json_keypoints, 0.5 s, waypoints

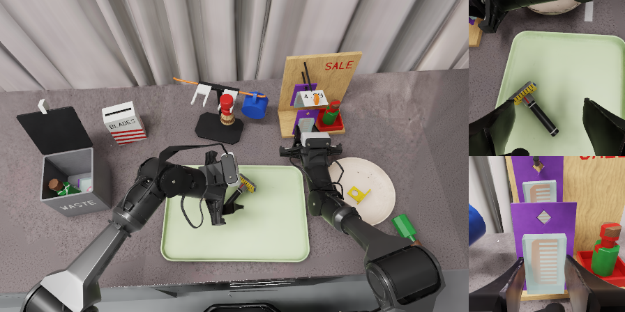R 477 -199 100, 99 5 -14, 4 -100 -5, 38. L 288 0 145, 17 -56 -81, -99 -10 -14, 69. Camera 17 -8 848, 46 0 -89, -3 -100 -2
{"right": {"points": [358.1, -204.8, 116.8, 475.6, -170.6, 101.1, 477.8, -228.0, 98.1]}, "left": {"points": [267.4, 66.7, 242.6, 243.9, -4.8, 139.1, 331.7, 4.0, 151.4]}}

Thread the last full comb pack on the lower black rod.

{"right": {"points": [355.5, -205.0, 142.2, 473.7, -173.3, 141.8, 476.9, -220.5, 141.5]}, "left": {"points": [267.4, 66.7, 242.6, 243.3, -4.9, 139.0, 332.4, 4.0, 151.5]}}
